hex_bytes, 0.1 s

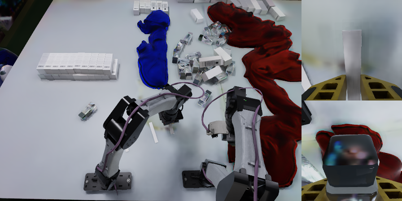R 342 697 250, 38 92 -9, 15 3 99, 35. L 93 817 367, 4 100 0, 97 -4 22, 15. Camera 867, 0 86 52, 100 0 0

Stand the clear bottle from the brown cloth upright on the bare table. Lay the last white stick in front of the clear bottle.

800800800800800800FFF7FC85280D7F58037FCFFF
